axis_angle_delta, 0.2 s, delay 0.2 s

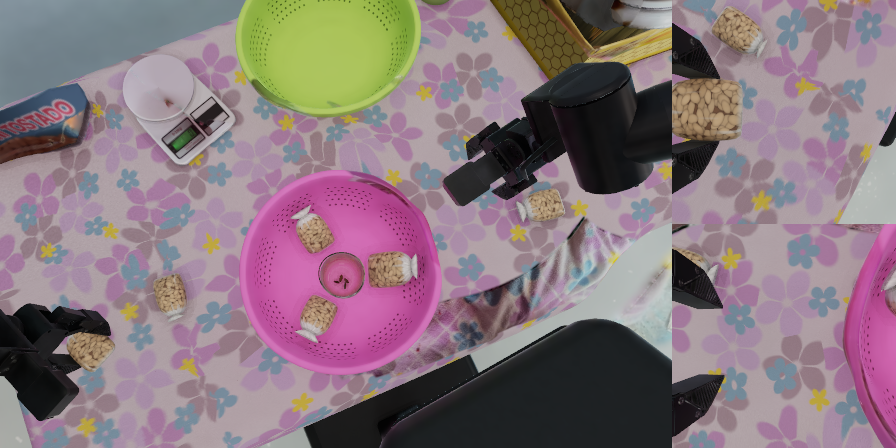R 320 -279 125, 8 -5 -100, 98 19 6, 65. L 302 444 135, -15 -8 -98, -47 88 0, 58. Camera 196 57 951, 17 -7 -98, -38 -92 0

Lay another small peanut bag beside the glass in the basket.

right position: -7.6 -10.0 0.1; rotation: -0.43 0.13 -0.89 20.8
left position: 0.0 0.0 0.0; gripper: 4.3
